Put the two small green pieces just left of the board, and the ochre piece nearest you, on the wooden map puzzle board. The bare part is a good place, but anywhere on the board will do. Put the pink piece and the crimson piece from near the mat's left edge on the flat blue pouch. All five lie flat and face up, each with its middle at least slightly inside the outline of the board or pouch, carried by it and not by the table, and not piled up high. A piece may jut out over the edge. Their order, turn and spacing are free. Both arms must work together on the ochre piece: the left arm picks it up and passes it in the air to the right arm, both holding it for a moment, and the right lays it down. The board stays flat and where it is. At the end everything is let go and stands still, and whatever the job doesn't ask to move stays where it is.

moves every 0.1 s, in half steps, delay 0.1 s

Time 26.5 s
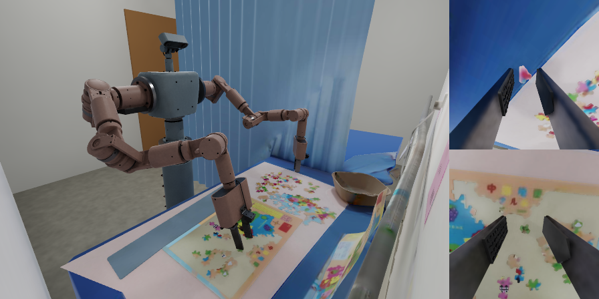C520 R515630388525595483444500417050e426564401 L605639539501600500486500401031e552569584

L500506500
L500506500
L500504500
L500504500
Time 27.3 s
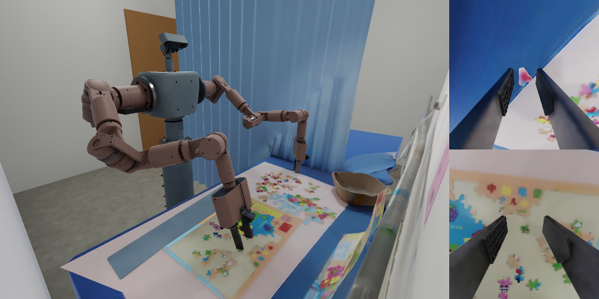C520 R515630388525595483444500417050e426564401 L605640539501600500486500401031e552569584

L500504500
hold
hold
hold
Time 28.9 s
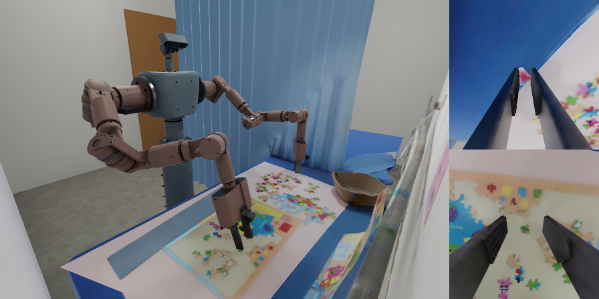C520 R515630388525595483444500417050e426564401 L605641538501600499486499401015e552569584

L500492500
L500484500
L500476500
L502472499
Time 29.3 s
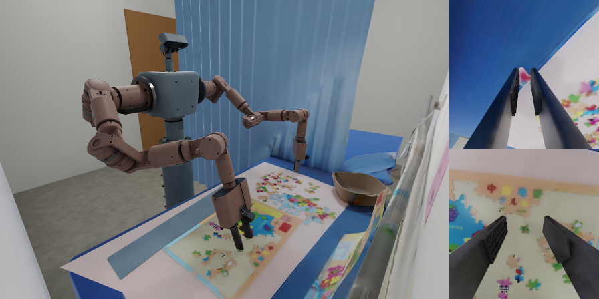C520 R515630388525595483444500417050e426564401 L604639539500600500485500401015e552568584

L501470497
L501470497
L501478497
L502488499
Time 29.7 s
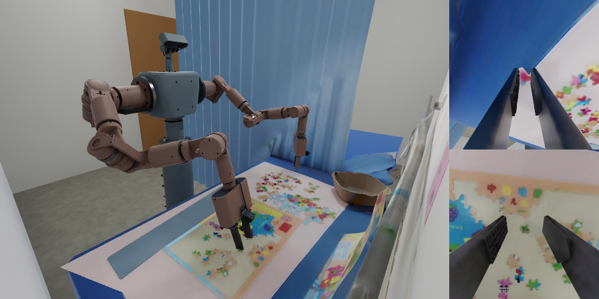C520 R515630388525595483444500417050e426564401 L605634539500600500485500401015e553567583

L501496497
hold
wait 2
L493500490499504498500e496506498
L469502468501518497500e488512489
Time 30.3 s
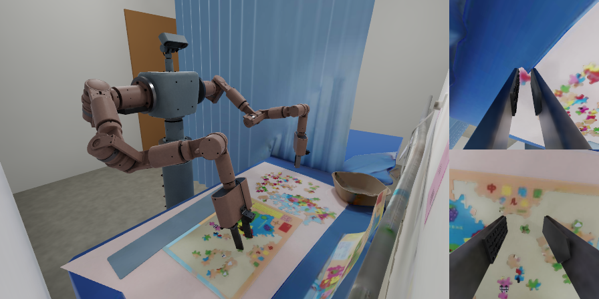C520 R515630388525595483444500417050e426564401 L605632539501600500485500401015e552568582

L433506439503538498500e477518477
L393510416504556499500e465524466
L358510400504568499500e453530459
L326510395503578501500e445534455
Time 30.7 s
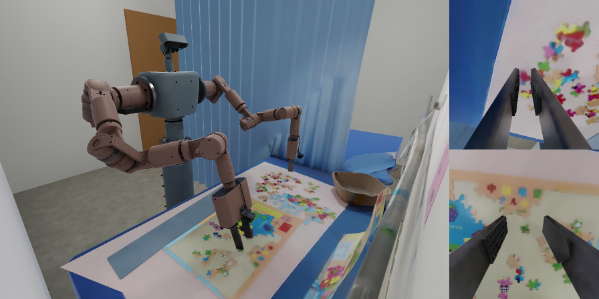C520 R515630388525595483444500417050e426564401 L584634523503600502449503414015e546572577

L300506401501586502500e437534453
L284502416501588502500e433532454
L278498432501586504500e432528457
L296492454499578506500e435522461
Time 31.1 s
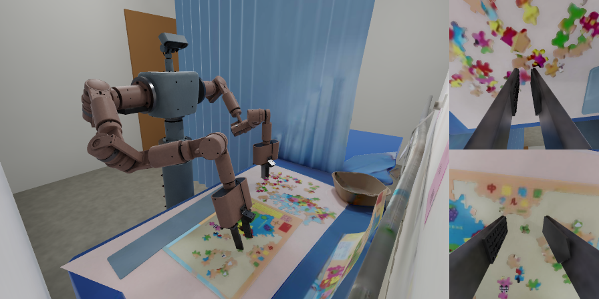C520 R515630388525595483444500417050e426564401 L536634504502600502406503467015e532578568

L323490474496566505500e444520470
L363488486496552505500e457514479
L417492495499532503500e472508487
L467496498500512500500e488502493
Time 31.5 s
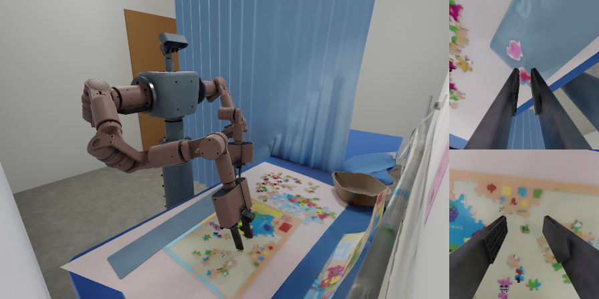C520 R515630388525595483444500417050e426564401 L513632502500600500400500498015e525581563

L493500500
hold
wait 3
L499508498
L500516500
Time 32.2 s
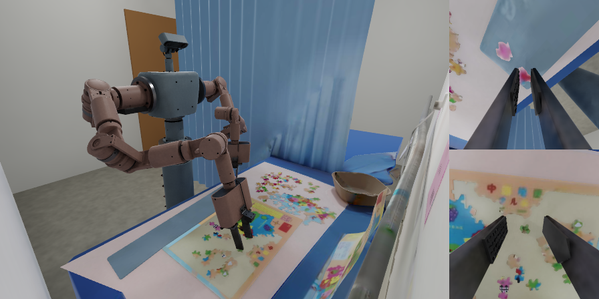C520 R515630388525595483444500417050e426564401 L512633501500600500400500499015e524581563

L500518500
L500518500
L498520501
L498518501
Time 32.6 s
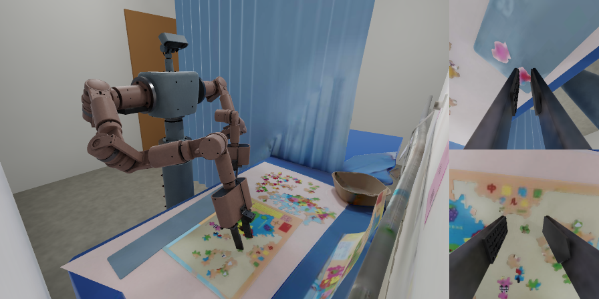C520 R515630388525595483444500417050e426564401 L512637501500600500400500499015e523582564

L501512502
L500506500
L500504500
L500502500500500500514
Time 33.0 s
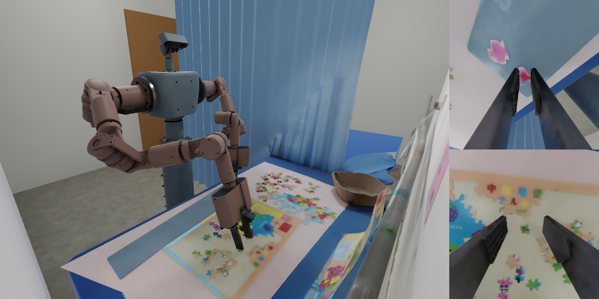C520 R515630388525595483444500417050e426564401 L512638502500600500400500499015e523583564

L500500500500500500514
L500492500500500500505e492504498
L500486500e491502497
L499478498498500501522
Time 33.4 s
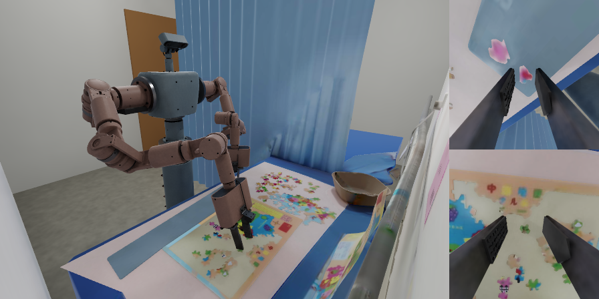C520 R515630388525595483444500417050e426564401 L512637502500600500400500499036e523583564

L500474500498500501522
L500472500500500500507
L499474498
L501486497
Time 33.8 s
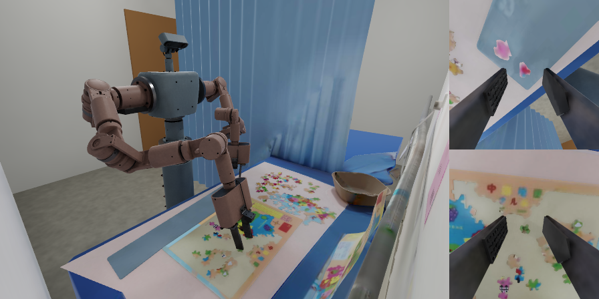C520 R515630388525595483444500417050e426564401 L512632502500600500400500500050e522582563

L502496499
hold
hold
L503502493e502498499
L508506476497504502500e509490496
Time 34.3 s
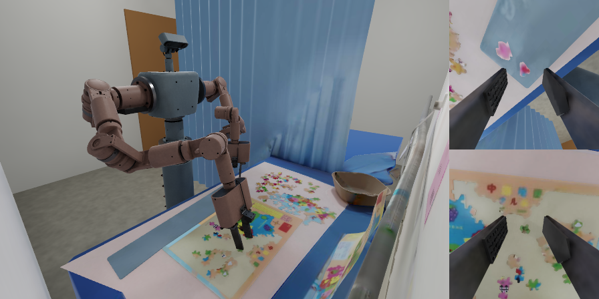C520 R515630388525595483444500417050e426564401 L512632502500600500400500499050e523581562

L518512452492510506500e521480495
L534514432487512506500e529468493
L551514418483512507500e533460492
L563512407479512505500e535454491
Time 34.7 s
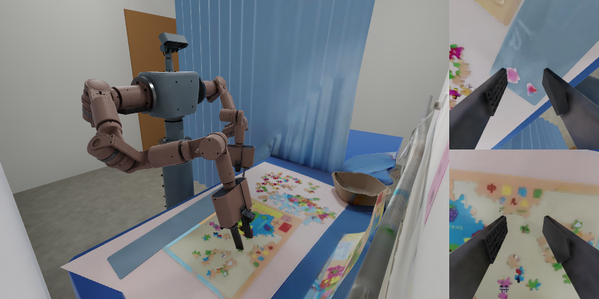C520 R515630388525595483444500417050e426564401 L517635488495599491401496510050e527575561

L576506405478510503500e537450490
L587498410477508501500e535448491
L589490418476504500500e532452493
L586484430478502496500e527458497
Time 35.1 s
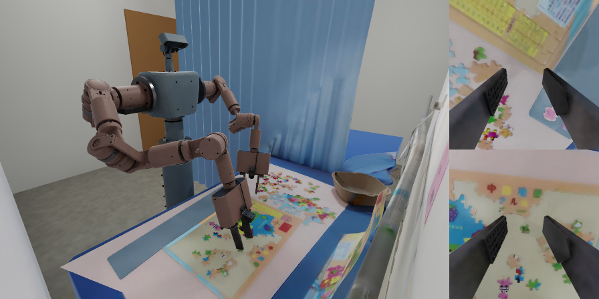C520 R515630388525595483444500417050e426564401 L534635469492596474402497518050e534566559

L572484449482500495500e519468497
L546488471489500498500e512482499
L518496490e504492499
L503500498
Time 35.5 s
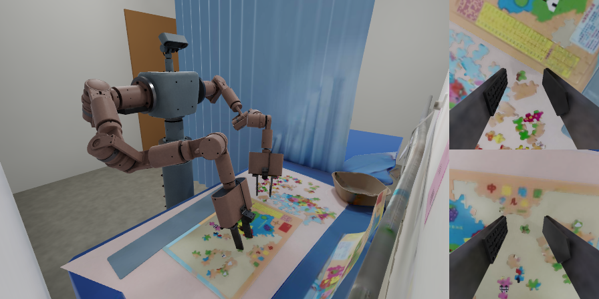C520 R515630388525595483444500417050e426564401 L543633462494594466402500518050e537561559

hold
hold
hold
L502502499500500500477
L502506499500500500477
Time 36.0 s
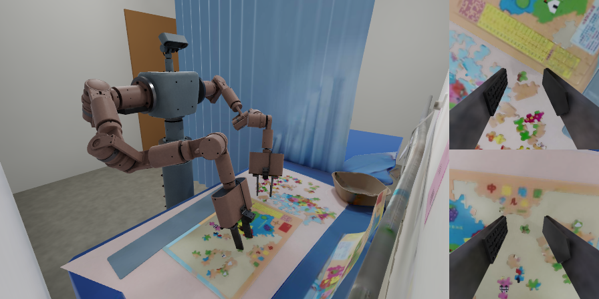C520 R515630388525595483444500417050e426564401 L544633462494594466402500518037e537561559

L501508497500500500491
L501508497
L502506499497500499500
L502506499
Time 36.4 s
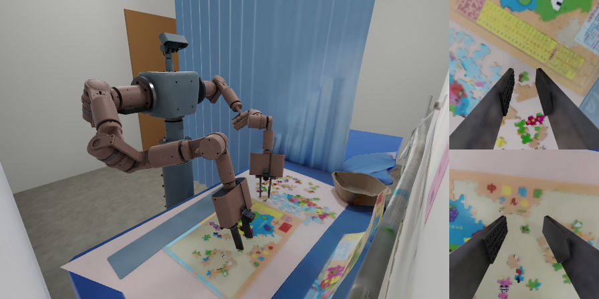C520 R515630388525595483444500417050e426564401 L544634461494593465402500518029e537561559

L500508500
L500506500
L502506499
L502506499
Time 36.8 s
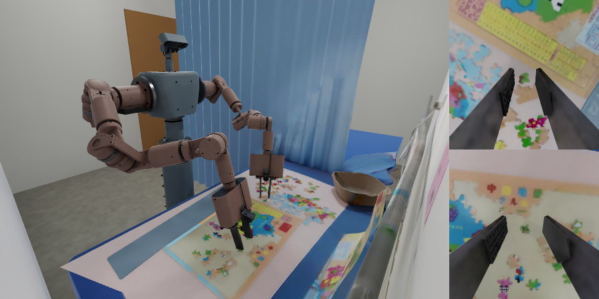C520 R515630388525595483444500417050e426564401 L545635461494593465402501518029e537562559

L500504500
L500504500
L500506500
L500506500
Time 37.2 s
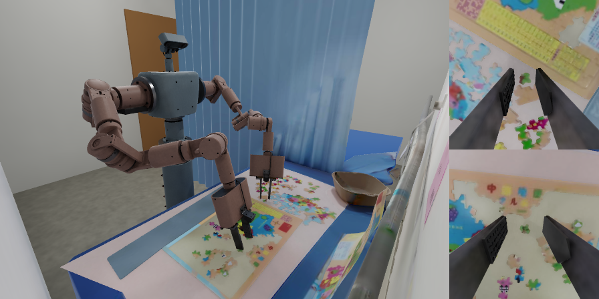C520 R515630388525595483444500417050e426564401 L545636461494593465402500518029e537562559

L500506500
L500506500
L500504500
hold
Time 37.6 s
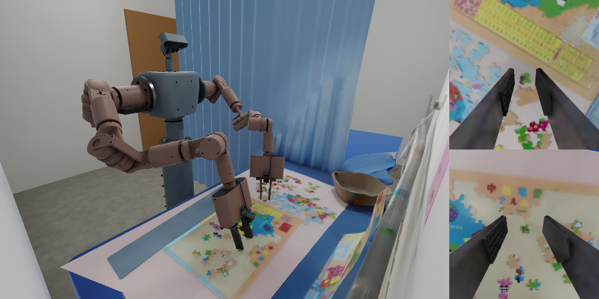C520 R515630388525595483444500417050e426564401 L545637461494593465402500518029e536562559

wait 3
L499502498
L499504498
L499506498
L499508498
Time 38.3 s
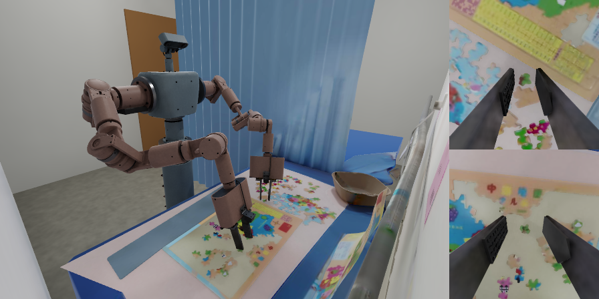C520 R515630388525595483444500417050e426564401 L544638461494593465402500518029e536563559

L500506500
L500506500
L500506500
L500504500
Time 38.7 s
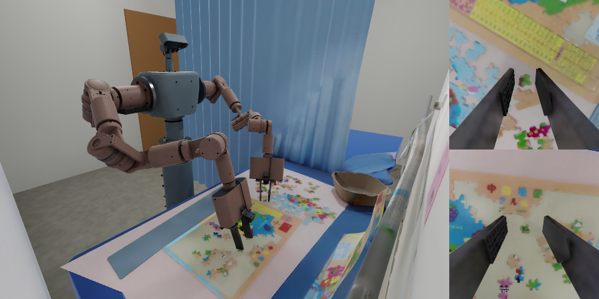C520 R515630388525595483444500417050e426564401 L544639460494593465402501518029e536563559

hold
hold
L500502500498500501483
L500502500498500501483
L500500500500500500493
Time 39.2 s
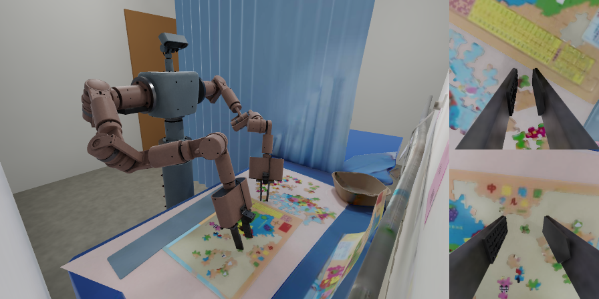C520 R515630388525595483444500417050e426564401 L544638460494593464402500518015e536563559

L500500500
hold
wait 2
L501492502
L500484500
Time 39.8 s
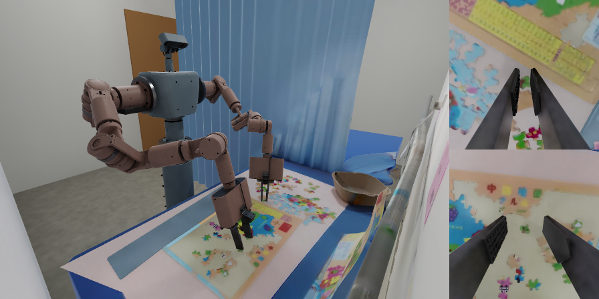C520 R515630388525595483444500417050e426564401 L544638460494593464402500518014e536563559

L500478500
L503472501
L504470499
L504472499
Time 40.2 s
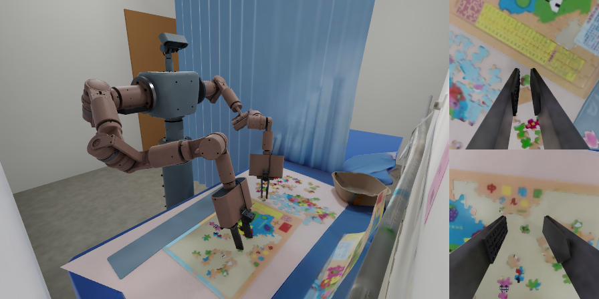C520 R515630388525595483444500417050e426564401 L544633460494593465402501519014e537562559

L503484501
L500496500
L500500500
hold
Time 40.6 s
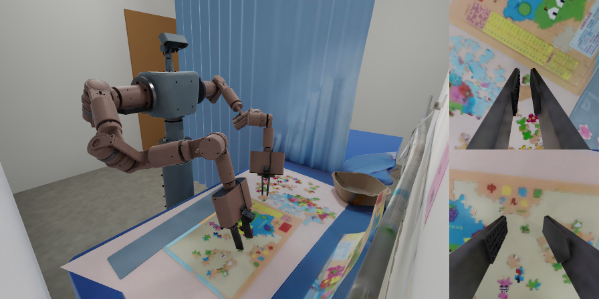C520 R515630388525595483444500417050e426564401 L544631460494593464402501519014e538560559

L500498500498500501537
L500500500498500501537
L500502500500498500514
hold
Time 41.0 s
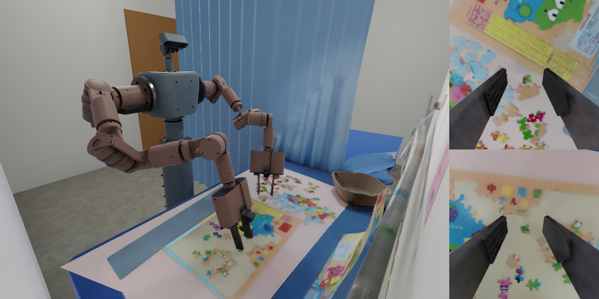C520 R515630388525595483444500417050e426564401 L544631460494593464402500518050e538561559

hold
hold
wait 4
L498504501502500499475
L499510503503498501475
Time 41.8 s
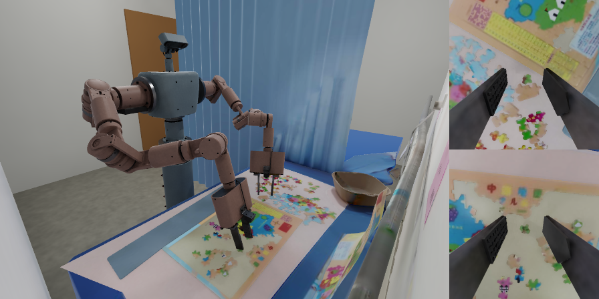C520 R515630388525595483444500417050e426564401 L544631460494593464402501518036e538561559

L499512503503498501489
L498510501
L498506501
L498508501502498499500
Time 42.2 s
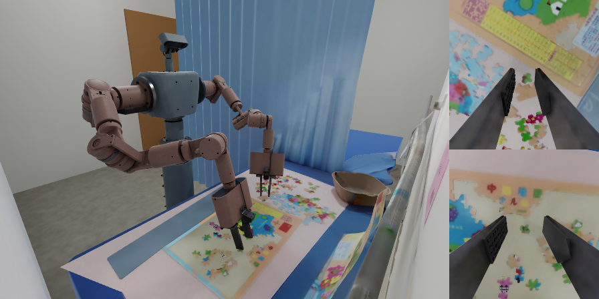C520 R515630388525595483444500417050e426564401 L544633461494594466401500517027e537561559

L498508501
L498506501
L499506503
L499506503501498502500
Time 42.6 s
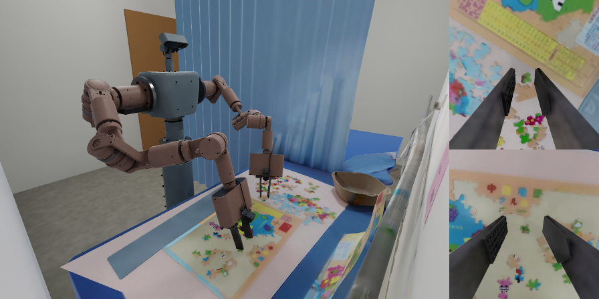C520 R515630388525595483444500417050e426564401 L544635462495594466401500516027e536561558

L498506501
L500506500
L500504500502498499500
L500504500
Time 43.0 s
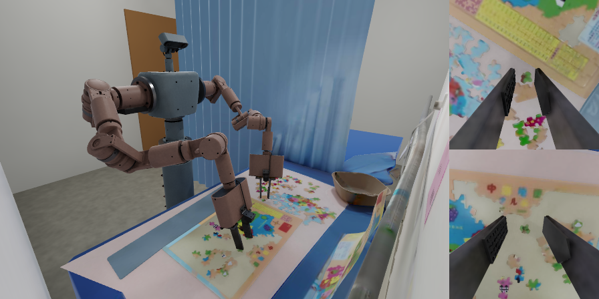C520 R515630388525595483444500417050e426564401 L544636462495594467401500514027e536562558

L497504499
L500504500
L500504500
L500504500
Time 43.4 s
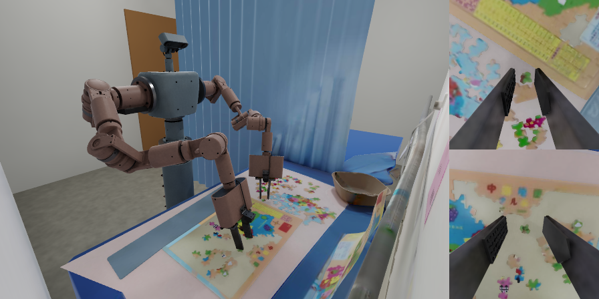C520 R515630388525595483444500417050e426564401 L544637462495594467401500514027e536562558

L500506500
L500506500
L500504500
hold
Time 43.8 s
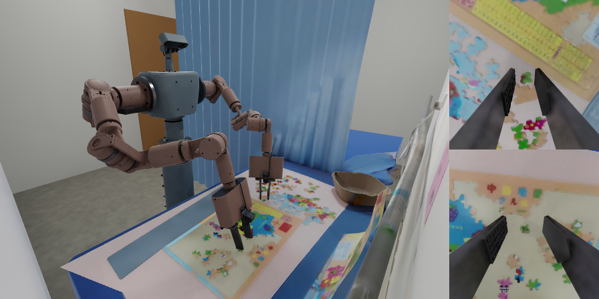C520 R515630388525595483444500417050e426564401 L544638462495594467401500514027e535562558

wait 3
L499502498
L498504497
L498504497
L499504498
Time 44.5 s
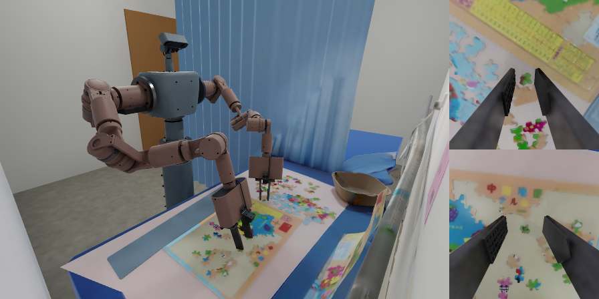C520 R515630388525595483444500417050e426564401 L544638461495594467401500514027e535562558

L500504500
L500506500
L500506500
L500504500
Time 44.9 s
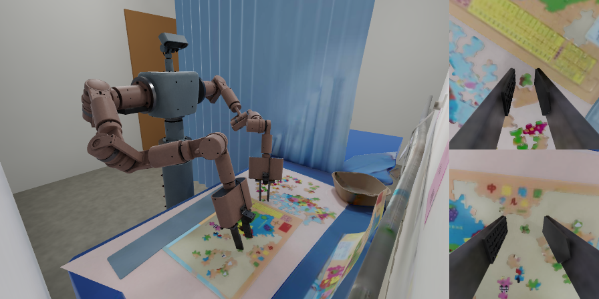C520 R515630388525595483444500417050e426564401 L544639461495594467401500514027e535562557

hold
hold
L500502500500500500486
L500502500500500500486
L499504503500500500494
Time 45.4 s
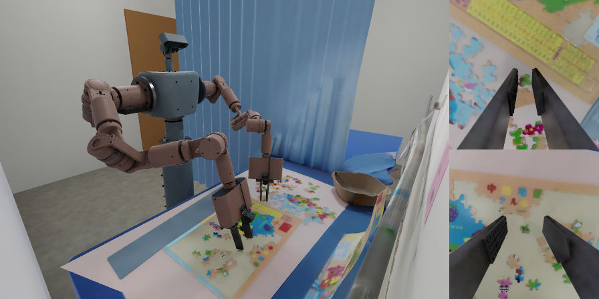C520 R515630388525595483444500417050e426564401 L543639461495594467401500514016e535562557

hold
hold
hold
hold
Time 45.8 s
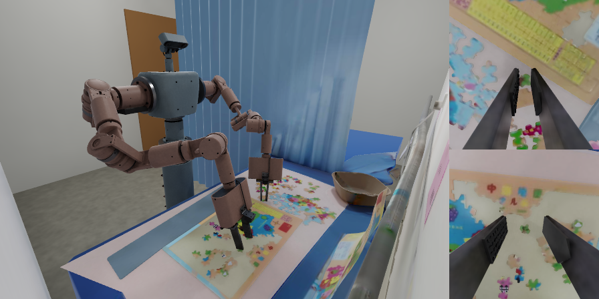C520 R515630388525595483444500417050e426564401 L543639461495594467401500514016e535562558

hold
L500494500
L500484500
L500476500
L502472499
L502470499
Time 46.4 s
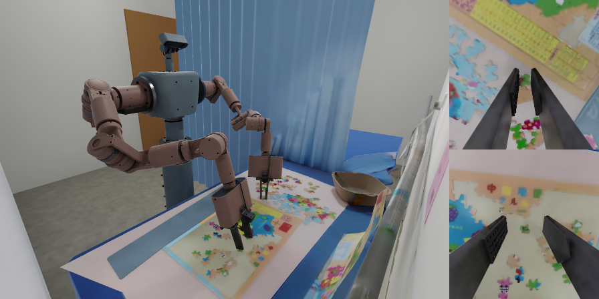C520 R515630388525595483444500417050e426564401 L543635461495594467401500515016e536561558

L502470499
L502480499
L500492500
L500498500
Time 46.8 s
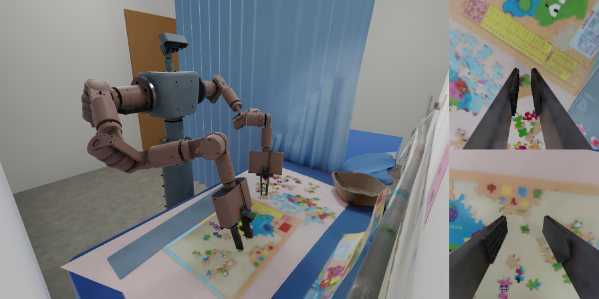C520 R515630388525595483444500417050e426564401 L543631461495594467401500515016e536560558

hold
hold
L488504501502498499500e493506497
L456514503504492499500e479528497
L425522507503486501500e462552501
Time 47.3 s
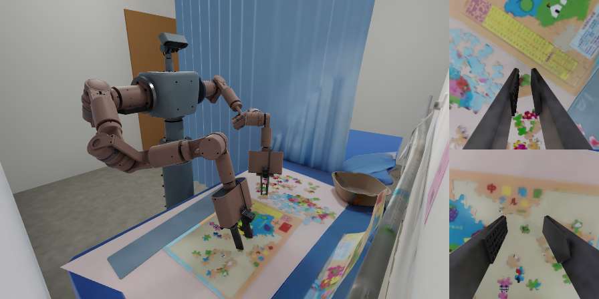C520 R515630388525595483444500417050e426564401 L541632462497595468401500510016e534563558

L405520506500482500500e453568505
L414514508497480499500e453560505
L440506504497486499500e466540503
L472502502e484516501
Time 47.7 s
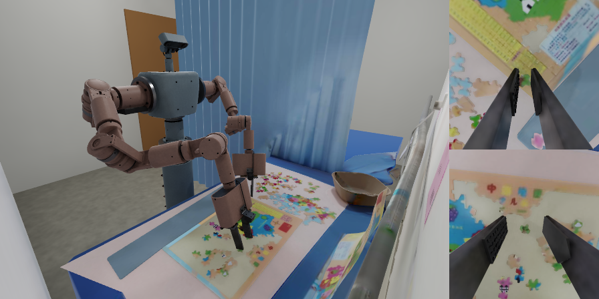C520 R515630388525595483444500417050e426564401 L524635463501594467400501497016e527572558

L493500500
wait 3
L500506500
L500514500
L500510500
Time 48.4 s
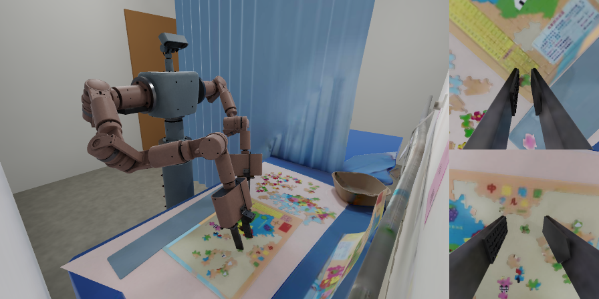C520 R515630388525595483444500417050e426564401 L524636463502594467400501497016e526574558

L500506500
L500502500500500500514
L498502501500500500514
L500500500500500500505
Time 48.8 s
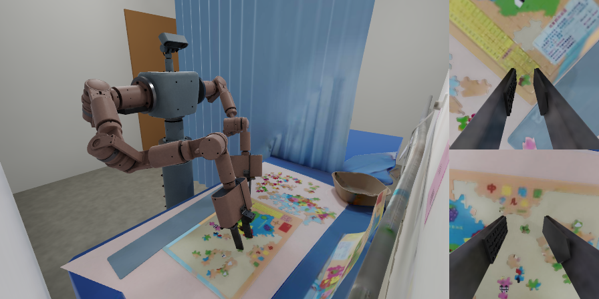C520 R515630388525595483444500417050e426564401 L523637463502594467400500496029e526574558

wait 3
L500494500
L500486500
L500478500500500500522
L499472498500500500522
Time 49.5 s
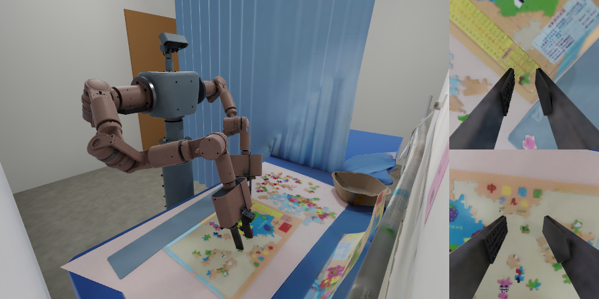C520 R515629388525595483444500417050e426564401 L524634463502595467400501497047e526573558

L499470498500500500507
L500474500
L502486499
hold
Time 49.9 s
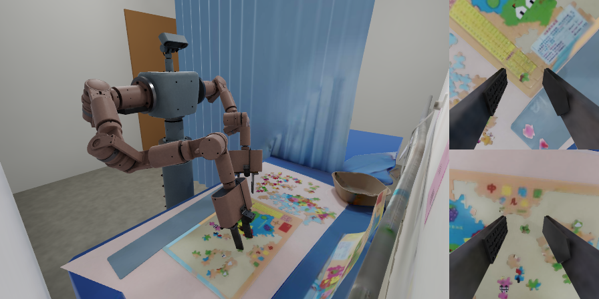C520 R515629388525595483444500417050e426564401 L523630463502594467400501497051e527572557

hold
hold
L504502509501496502500e505502504
L517510532507484507500e512504511
L532518563516470509500e520506518
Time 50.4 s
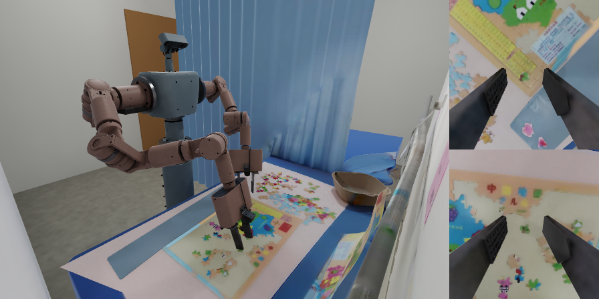C520 R515629388525595483444500417050e426564401 L525631468501596471401498488051e529572559

L544522586521458510500e527508525
L550520603524450510500e533508531
L550516611526448509500e535508534
L548512610524450508500e533508535
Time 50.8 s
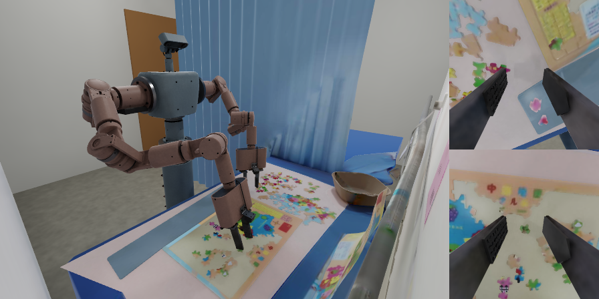C520 R515629388525595483444500417050e426564401 L535635489501599489413496452051e534574565

L542506597521456505500e528506531
L534504579517466503500e522504526
L521502549511480502500e514500514
L508500519506492501500e505498504
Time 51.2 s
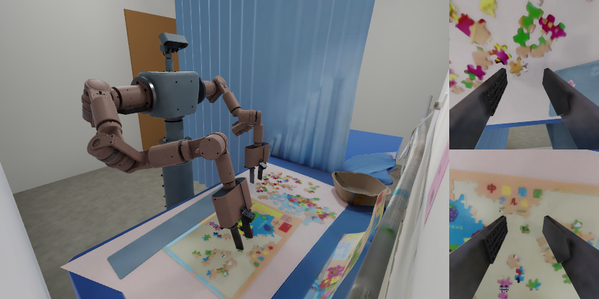C520 R515629388525595483444500417050e426564401 L541636503500600499425500434051e538574569

L502500503
hold
hold
hold
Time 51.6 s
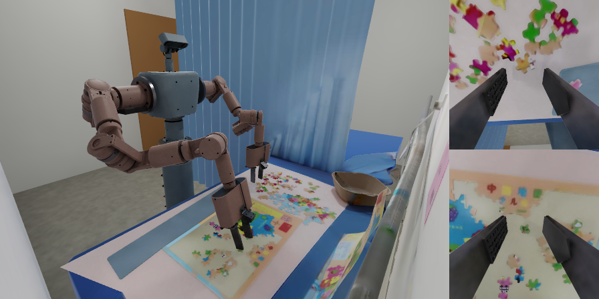C520 R515629388525595483444500417050e426564401 L541636503500600500425500433051e539574569

L500502500500500500490
L499504498500498500490
L499506498500496500495
L501506497
